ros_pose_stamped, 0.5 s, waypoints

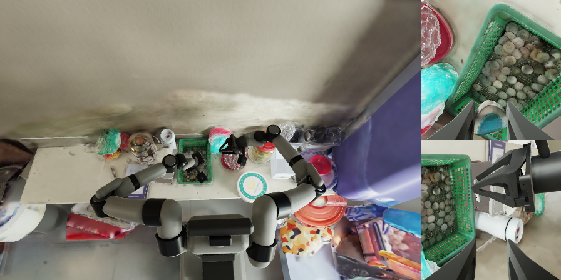R 396 -51 307, -12 82 -56, 2 57 82, 26. L 367 67 204, 18 -27 -95, -44 84 -32, 26. Camera -90 35 1350, 46 -3 -89, -4 -100 1
right_pose: {position: {x: 0.3965, y: -0.0508, z: 0.3075}, orientation: {x: 0.020, y: -0.883, z: -0.466, w: 0.055}}
right_gripper: {position: 0.0258}
left_pose: {position: {x: 0.3672, y: 0.0673, z: 0.2037}, orientation: {x: -0.239, y: 0.957, z: -0.154, w: 0.056}}
left_gripper: {position: 0.0262}

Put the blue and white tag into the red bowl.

right_pose: {position: {x: 0.3945, y: -0.0385, z: 0.2962}, orientation: {x: 0.014, y: -0.885, z: -0.462, w: 0.055}}
right_gripper: {position: 0.0259}
left_pose: {position: {x: 0.3689, y: 0.0565, z: 0.2259}, orientation: {x: -0.055, y: 0.972, z: -0.212, w: 0.082}}
left_gripper: {position: 0.0239}
